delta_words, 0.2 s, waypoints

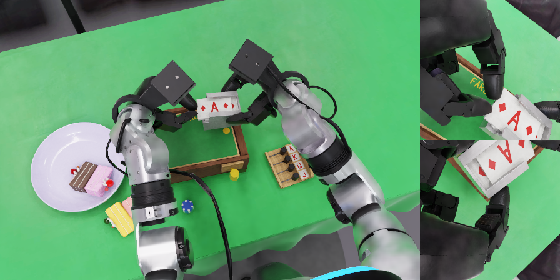R 36 598 332, -69 69 -21, -11 18 98, 53, tips 12 47 133, 11 111 128, -32 41 64. L -34 600 317, 76 65 -2, 10 -15 -98, 6, tips 7 -79 119, 7 -92 127, -39 -44 57. Camera 771, 0 92 40, 100 0 0

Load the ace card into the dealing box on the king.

R right 0 close 17t500501500i500501500 L right 8 down 3 tipleft 1 close 3t500500500i500500500
